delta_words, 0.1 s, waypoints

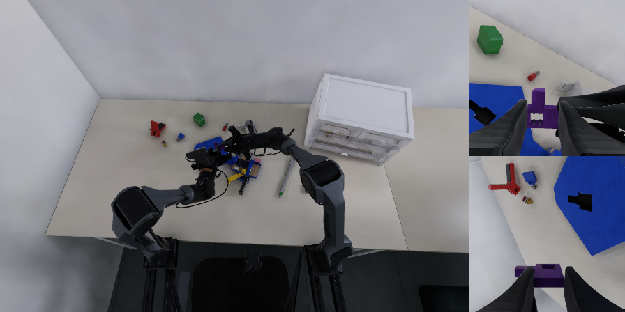R -44 852 486, -85 51 15, 42 82 -40, 23. L -85 827 456, 11 38 92, 89 -44 7, 24. Camera 992, -1 89 46, 100 1 0

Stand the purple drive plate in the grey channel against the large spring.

R near 1 tipright 1 close 12 L left 6 up 2 near 8 tipaway 0 open 1
